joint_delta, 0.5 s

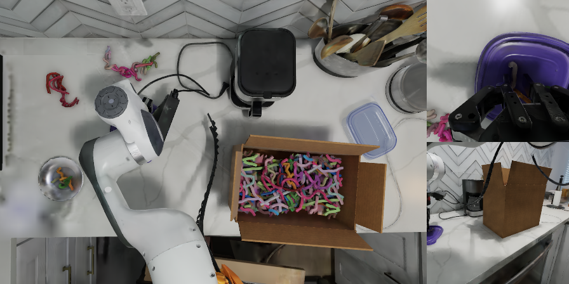R joints 20 33 12 -86 -7 117 -43, 602 352 22, -1 -2 -100, -98 22 1, 26. Camera 542 154 967, 3 -2 -100, 15 -99 3

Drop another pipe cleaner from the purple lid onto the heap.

R490495507481499526480501
